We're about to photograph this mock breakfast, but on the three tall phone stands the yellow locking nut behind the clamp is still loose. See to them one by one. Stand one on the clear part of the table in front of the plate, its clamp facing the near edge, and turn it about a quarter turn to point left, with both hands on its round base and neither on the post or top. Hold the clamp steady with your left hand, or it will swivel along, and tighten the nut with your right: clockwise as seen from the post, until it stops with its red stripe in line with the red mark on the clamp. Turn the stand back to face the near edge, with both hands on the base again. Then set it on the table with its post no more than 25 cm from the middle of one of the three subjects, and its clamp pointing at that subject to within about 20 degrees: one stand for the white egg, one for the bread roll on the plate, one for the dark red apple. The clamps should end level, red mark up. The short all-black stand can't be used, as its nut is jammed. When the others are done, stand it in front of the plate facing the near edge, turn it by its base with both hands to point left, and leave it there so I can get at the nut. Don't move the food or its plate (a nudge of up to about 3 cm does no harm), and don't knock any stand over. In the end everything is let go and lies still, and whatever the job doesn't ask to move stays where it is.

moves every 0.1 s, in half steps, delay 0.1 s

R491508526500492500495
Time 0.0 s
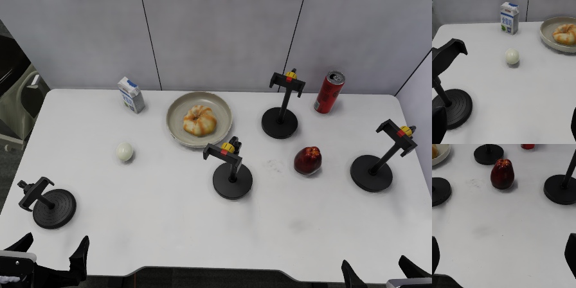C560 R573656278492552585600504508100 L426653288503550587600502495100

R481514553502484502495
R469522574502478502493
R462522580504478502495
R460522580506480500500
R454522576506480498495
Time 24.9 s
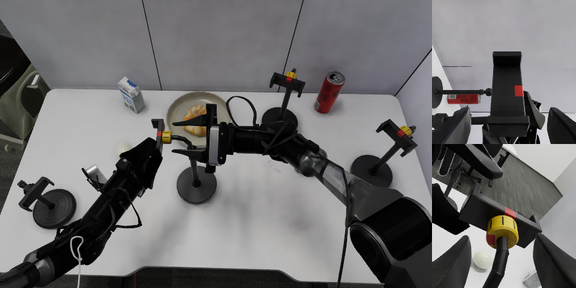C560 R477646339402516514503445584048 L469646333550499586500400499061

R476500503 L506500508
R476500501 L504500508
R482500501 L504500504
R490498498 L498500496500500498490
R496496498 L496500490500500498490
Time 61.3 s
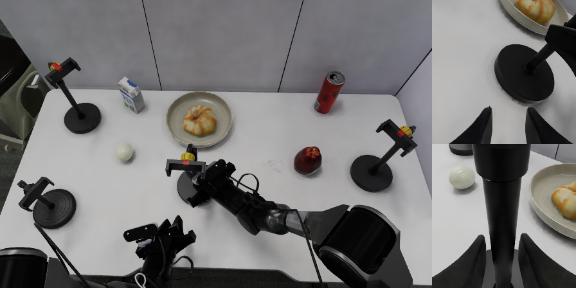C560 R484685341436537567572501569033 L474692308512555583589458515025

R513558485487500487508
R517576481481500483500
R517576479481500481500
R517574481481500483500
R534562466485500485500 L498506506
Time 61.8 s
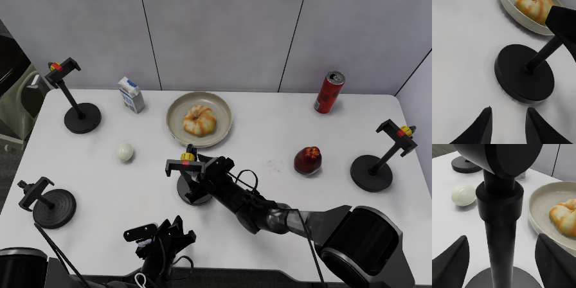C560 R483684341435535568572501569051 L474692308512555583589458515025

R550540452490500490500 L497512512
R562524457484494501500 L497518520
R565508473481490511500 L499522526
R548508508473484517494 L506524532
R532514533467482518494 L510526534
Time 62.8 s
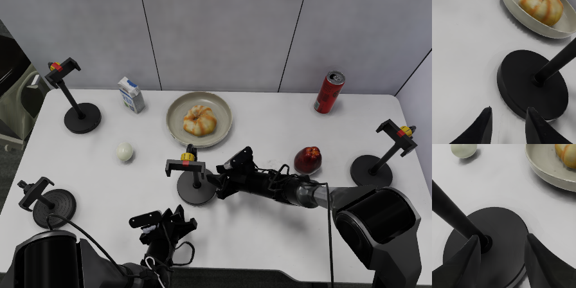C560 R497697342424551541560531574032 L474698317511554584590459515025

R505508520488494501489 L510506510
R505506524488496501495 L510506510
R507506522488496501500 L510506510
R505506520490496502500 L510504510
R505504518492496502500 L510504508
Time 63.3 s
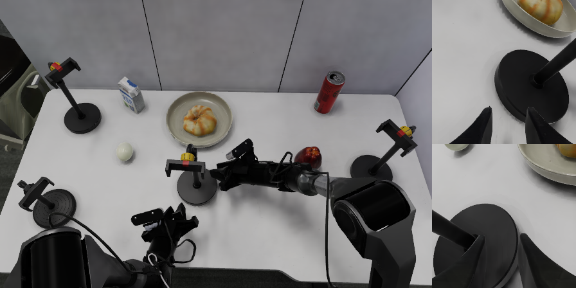C560 R499699345423554534558537572022 L475699319511554583590459514025

R505504518492496502500 L508504508
R505502516492496502500 L508504508
R503500512 L508504506
R500498508 L508502504
R500496506 L508502502
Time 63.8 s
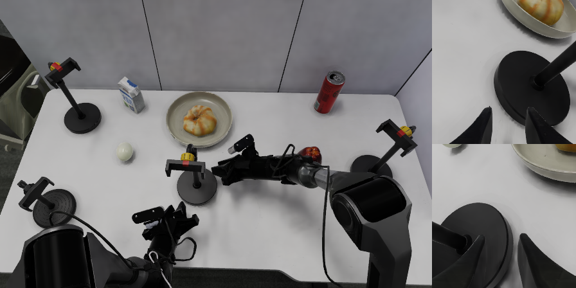C560 R499701348422556529557542571022 L475700320511554583590459514025

R500496506 L508502502
R500496506 L508502502
R500494506 L506502502
R500496504 L504500502
R500498502
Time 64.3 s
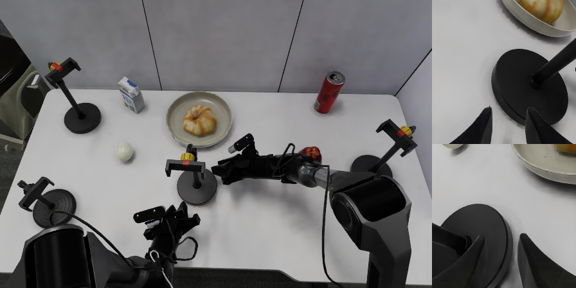C560 R499701348422555529556542571022 L476700320512555583590458515025

hold
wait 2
R480518509 L507518522
R461536518 L512538543
R465532516 L512534539
R472530499 L513528527
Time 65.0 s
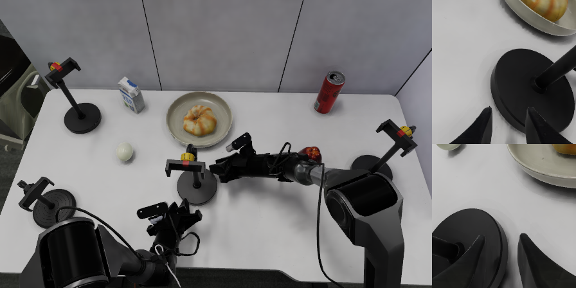C560 R497704350421555528556543571022 L477704324511555583590459515025

R482530491 L513526517
R481526485 L513524517
R479524477 L513520519
R482518469500506496500 L509510524502504500500
R488514467500510496500 L505510524500510502500
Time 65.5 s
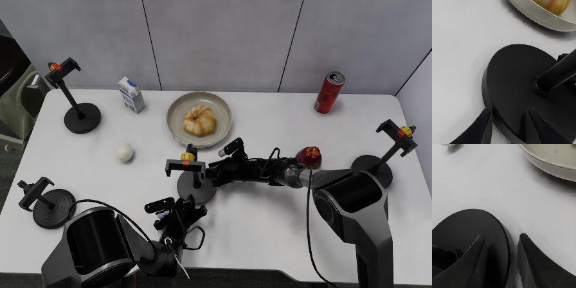C560 R493707349421554530556543571022 L480709329512555583589457515025

R492512460498514496500 L501510524498518502500
R490510450498516498500 L499510522498522502500
R487510443498518498500 L497510520498530502500
R483508435498520498500 L495510516496534502500
R479508429498524498500 L497510514496540502500
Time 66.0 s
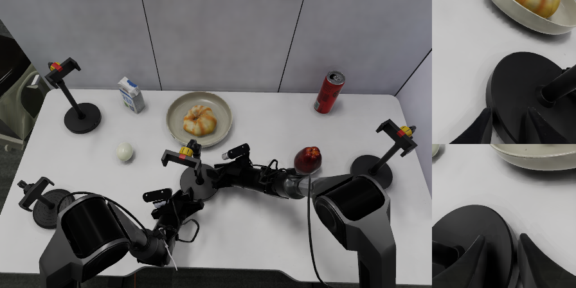C560 R497708349429554545570542558022 L479709334523553582590457503025

R476508425498526500500 L501510514496544504500
R472508425498526500500 L507510512496548504500
R470508425500526498500 L512510509496550504500
R468508427500528498500 L518510505496552504500
R469508429500528496500 L524510503496554504500
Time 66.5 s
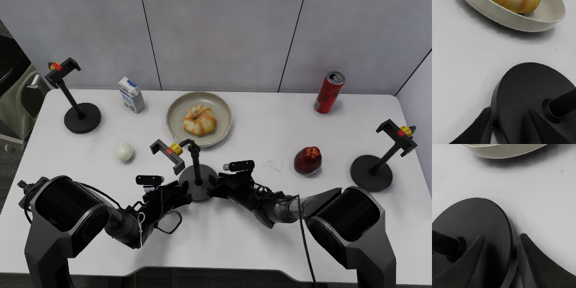C560 R499708344446554564583544534022 L476709340543553573588458479025

R465506432498528496500 L532510502496556504500
R463506434498526496500 L536510500496556504500
R461506436498526496500 L542510498498558504500
R459506442498528496500 L544510494498558502500
R457506448498528496500 L547510488498558502500
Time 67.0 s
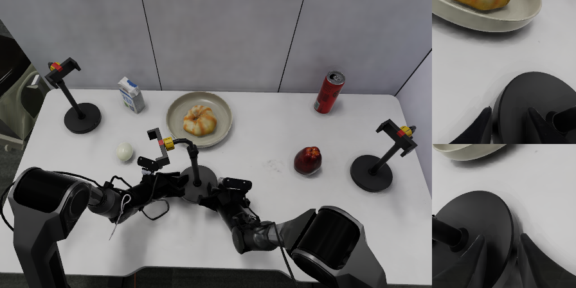C560 R498708337468554578590544506023 L477709346562554557579459454026

R456506452496530498500 L549510484496558502500
R456506458496526498500 L549510480496556502500
R454506462496524498500 L549510476496554500500
R466504466496512498500 L529506479496540500500
R476504467 L509502484494528498500
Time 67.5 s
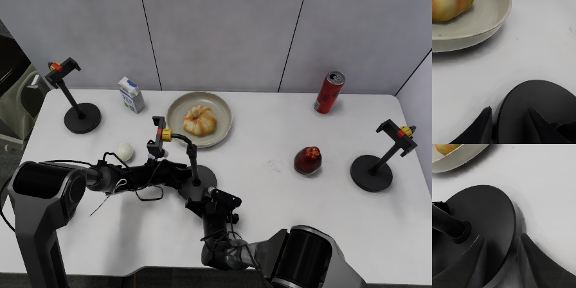C560 R496708332492553584588543481023 L481709350575555537562461432026

R492488462496492498500 L487486489494516498500
R508470458496490498500 L470468497494508496500
R515458447496492498500 L460454496496504496500
R517454441496494500500 L456440496
R510472455 L474450497
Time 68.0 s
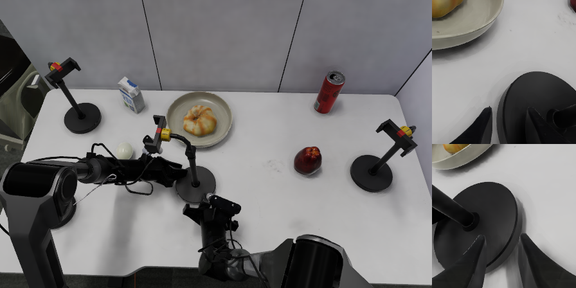C560 R496703326490554584588543482022 L476706349577557527556459428025

R507486472 L492468494
R503496486 L504484494
R506498490 L506486496
R504498492 L506486496
R504498492 L506486496
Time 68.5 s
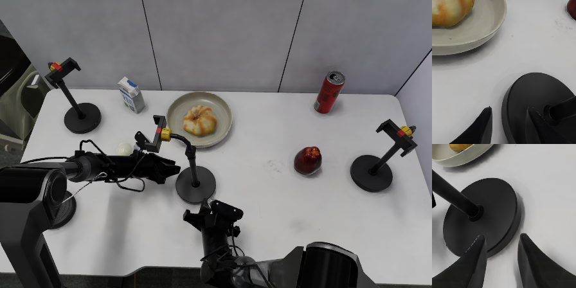C560 R496700322489555583588544483022 L473702349578557528556459428025

R504500494 L506490496
R502500496 L504494496
hold
hold
hold
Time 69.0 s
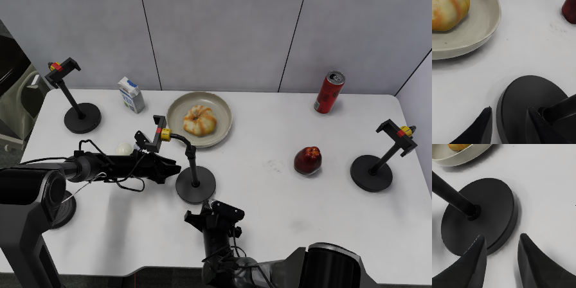C560 R497700321489555583589543483022 L473701349579555527555458427025

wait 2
R498482508510486496500 L504480492498490492500
R497462518518472491500 L507460482493480482500
R493446524525464487506 L509446476489472477509
R493440528527460487506 L509442474489468473509
R493442528527460487507 L507440474489468473510
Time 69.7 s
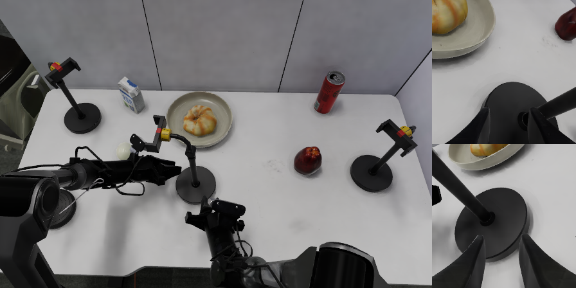C560 R496694323479548585592539500026 L474694345580550534558450435031

R493442528527458487505 L505442474489468471506
R493444526527458487506 L503442474489468471509
R491444522527458485505 L503442474489468471507
R491446520527460485506 L501442474491468470509
R491448518527460485500 L499442474491468470506
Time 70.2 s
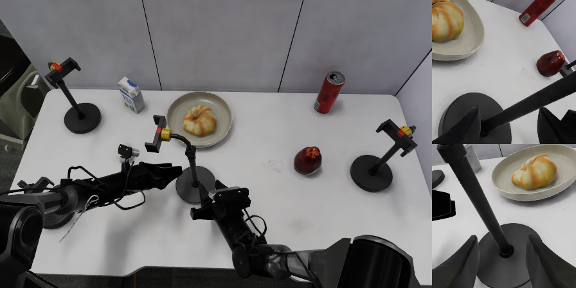C560 R495682328458535584590527534036 L475682339579537549560434454046

R491448518529460485506 L495444474491470470508
R491448516529460487500 L493444474490470468506
R491448514529460487506 L489446475490470468509
R493450512527460487500 L487446475490470466507
R493450512527462487505 L485448477490472466508
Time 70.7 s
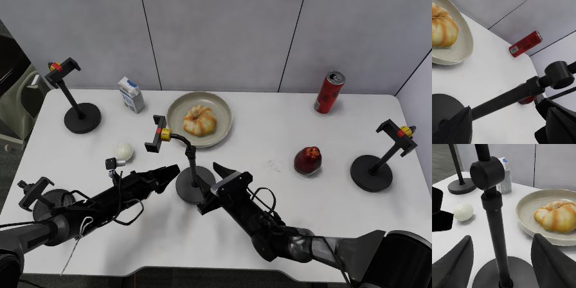C560 R493671332438522575578507562045 L474670332573524563552420471060

R491450512529462485500 L481452479488472467505
R487448513529464487500 L477456479488474469500
R485444513531464486500 L475460481488474469500
R485444513531464486500 L471462483486474467500
R487444515531464486500 L469462485486474467500
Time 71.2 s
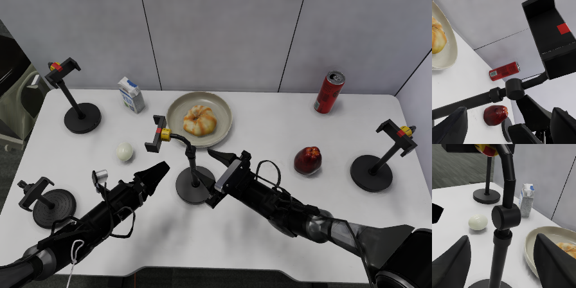C560 R491661333421516560558485580048 L471658327565511575535408483066

R485446515531464486500 L467464490486476467500
R485448513531464486500 L468466492486478467500
R483448513531464486500 L468466498486480465500
R483450513529464489500 L470466503486480463500
R486466511521472489500 L485478515489486475500
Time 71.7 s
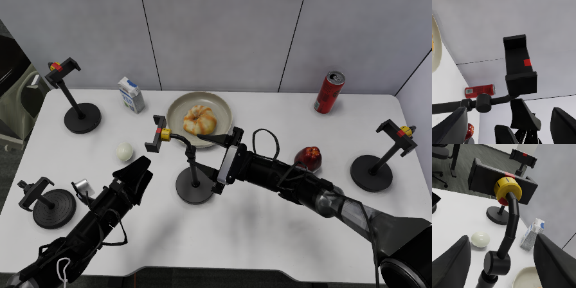C560 R487650335409512540532459585048 L464649324554500584511401493066

R490480508514480491500 L497490522491492486500
R494490508508486494500 L505494526496496494500
R499494512504490496500 L509496526
R499492512504492498500 L511498523498498498500
R499492514504494498500 L511496523498498496500
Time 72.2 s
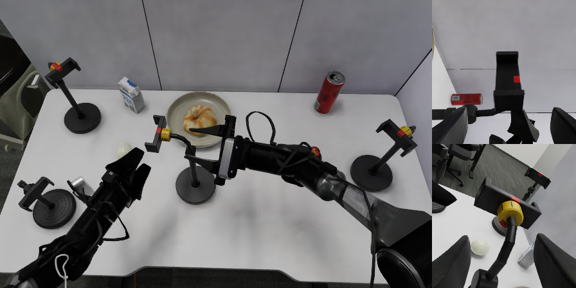C560 R485646335405514528517448584048 L463647327549499587501400498066

R499492512504494498500 L509492524
R501494514 L509492520
R503496512 L507494514
R503498512 L504496510
R503500512 L504496508
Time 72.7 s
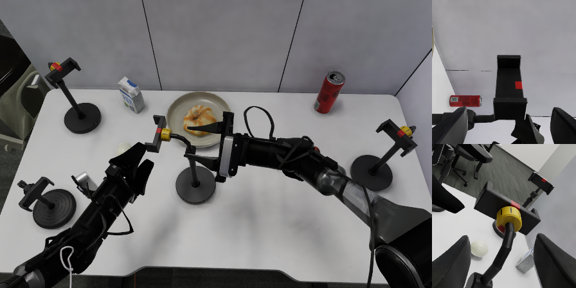C560 R485644335404515525513445582048 L464646330548499588499400499066

R503498514 L504496508
R503498514 L504496508
R502500510 L504498506
R500500506 L502500504
hold
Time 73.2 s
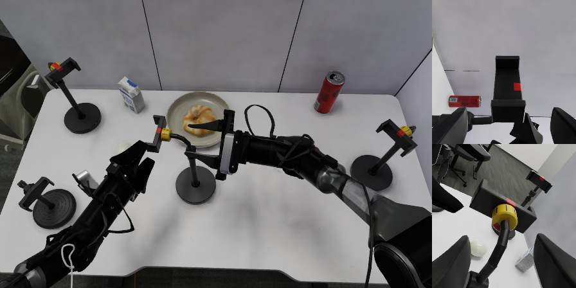C560 R485644337404515526514446583048 L464646331548499588499400499066

hold
hold
hold
hold
R480502505 L506500510
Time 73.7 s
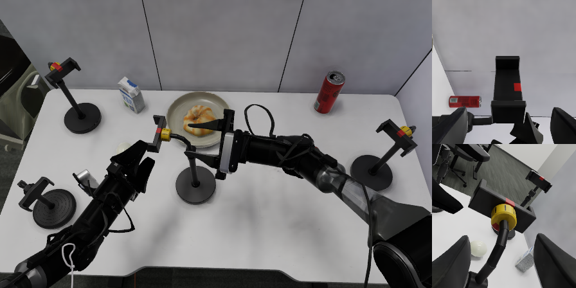C560 R485644337404515526514446583048 L464646331548499588500400499066

R461504512 L511500518500498498500
R464506510 L511498516
R462506510 L509498514500498498494
R462506510 L507498514500498500494
R463504512 L507500514
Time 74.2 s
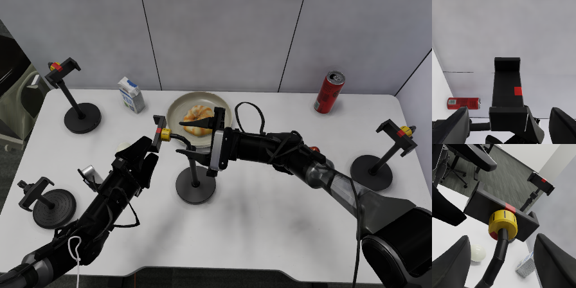C560 R479645339404515525513445583048 L466646334547499588499400499062

R472504509 L504500510
R476504507 L504500510
R478502507 L504500508
R478502507 L504500508
R480502507 L504500508
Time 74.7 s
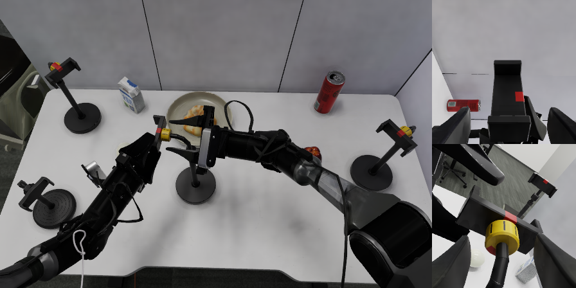C560 R474646341404515525513445583048 L468646336547499588500400499061

R484502505 L502498506
R492502502 L500498498500500498490
R498500500 L496500490500500498490
R498500500500504498489 L496500490500500498464
R498500500500504498489 L496502492498500498468
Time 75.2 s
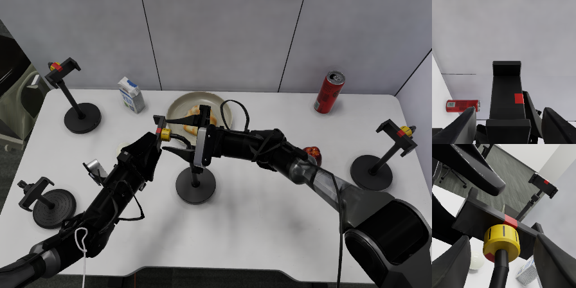C560 R473646341404515525513446583046 L468646337547499588500400499044

R498500500500502498494 L496500492498500498483
L496500494500500498490
L496500494500500498490
L496500494498500498490
R498498498500502500482 L496500494
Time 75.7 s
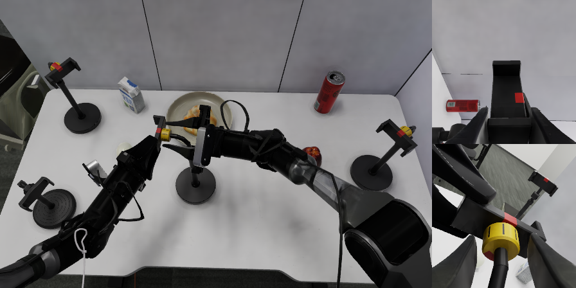C560 R472647341405516526513446583038 L468646336547499588500400499030

R500496498500502500482 L498500496
R502496502502502500491
R504496500504500500493
R504496500504500500493
R502496500504500500493
R502498500464498506490
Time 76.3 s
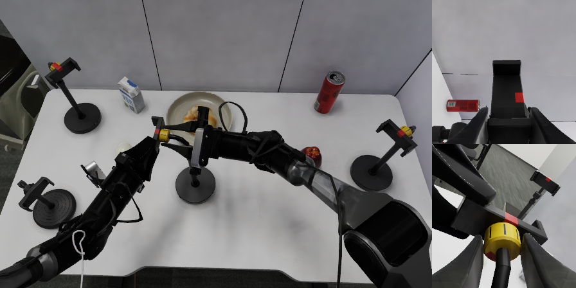C560 R472647341405516526514448584028 L467646336547499588499400499030

R502498500424498512490
R502496500391498519504
R502498498379498522500
R502496500373498522500
R500496500371498524500
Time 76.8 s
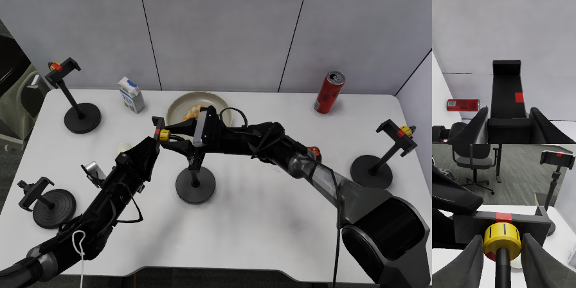C560 R472647340403520516516498599027 L467646336547499588500400499030

R500496502405498519514
R502496504440500511510
R502498506508500500505
R500506504558500491500
R498508504591500486500
